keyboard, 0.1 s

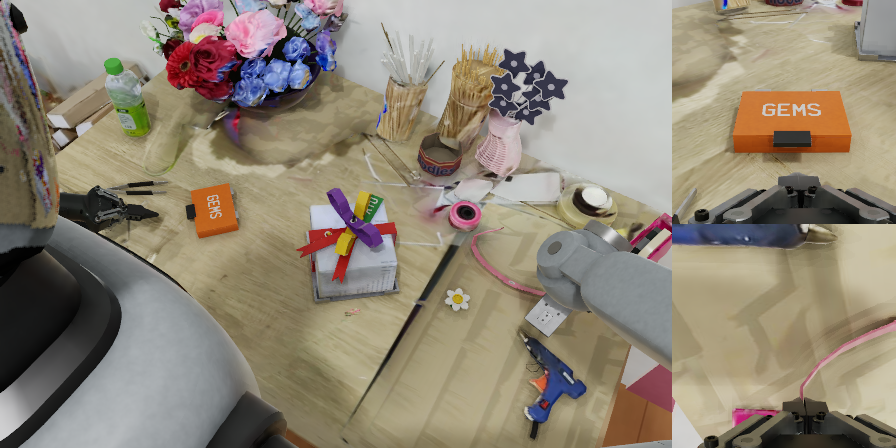R 405 786 434, 36 85 39, -69 -4 73, 1. L -357 807 614, 85 47 24, 28 0 -96, 0. Camera 848, 0 81 59, 100 0 0

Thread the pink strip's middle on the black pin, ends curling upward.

R> d3 i3 q2 l2 x1
